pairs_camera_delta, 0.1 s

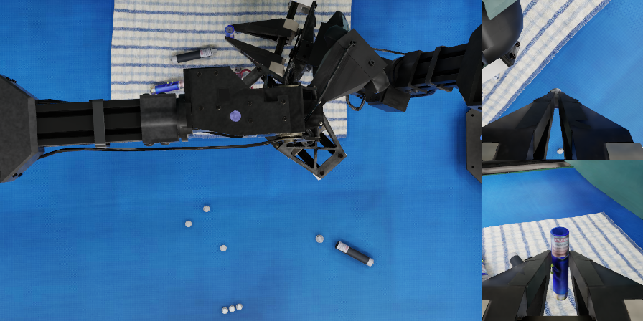R -10 -182 792, -95 -32 1, 32 -95 -1, 12. L 66 -45 741, 9 0 100, 67 74 -6, 1. Camera 860, 1 0 -100

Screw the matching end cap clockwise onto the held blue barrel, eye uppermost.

R: position x=+0 y=+0 z=+0 grip=-12 | L: position x=-19 y=-37 z=-18 rotation rx=+1.5 ry=-0.1 rz=-3.1 grip=-1
